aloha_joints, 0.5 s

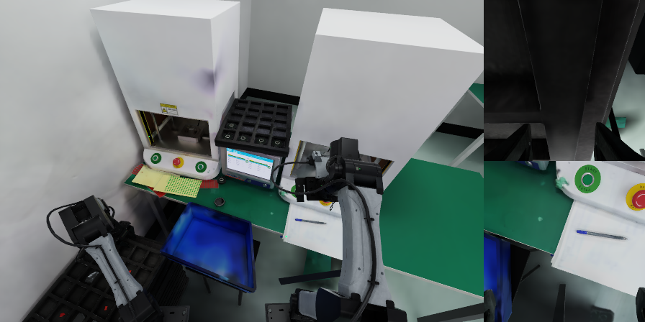R joints -12 77 98 -84 -7 -10, 274 -267 310, 45 3 -89, 1 -100 -3, 98. L joints 40 153 105 -61 10 -29, 315 461 -123, -12 -33 -94, 95 -33 -1, 44. Camera -93 -21 829, 70 -4 -71, -3 -100 3
[0.704, 2.664, 1.834, -1.057, 0.173, -0.505, 0.45, -0.210, 1.350, 1.707, -1.475, -0.121, -0.181, 1.00]

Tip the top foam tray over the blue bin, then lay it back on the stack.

[0.697, 2.617, 1.836, -1.111, 0.155, -0.516, 0.00, -0.210, 1.350, 1.707, -1.475, -0.121, -0.181, 1.00]
